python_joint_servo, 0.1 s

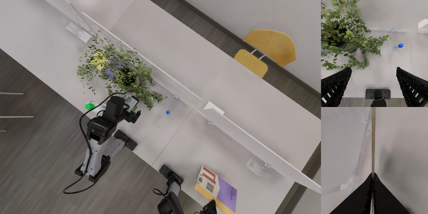R joints -99 71 56 -62 -50 -12, 91 -475 195, 73 -27 -62, -68 -24 -69, 5. L joints 13 77 98 -84 6 10, 272 277 315, 46 0 -89, 2 -100 1, 94. Camera 329 123 957, 6 4 -100, 60 -80 0
right.servo_j([-1.736, 1.236, 0.974, -1.090, -0.873, -0.206])
right.gripper.move(0.005)
left.servo_j([0.227, 1.343, 1.715, -1.472, 0.109, 0.171])
left.gripper.move(0.094)

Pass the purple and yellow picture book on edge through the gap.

right.servo_j([-1.628, 1.065, 0.879, -0.893, -0.965, -0.001])
right.gripper.move(0.000)
